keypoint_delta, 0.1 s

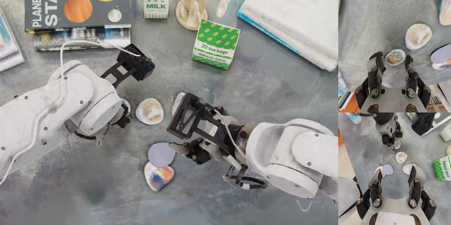R 24 789 92, -71 65 27, 44 12 89, 76. L -114 884 144, 8 99 9, 73 1 -69, 55. Camera 913, 0 99 15, 100 0 0

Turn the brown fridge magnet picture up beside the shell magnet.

R492502496507512498520516501 L499514499490501508509501490
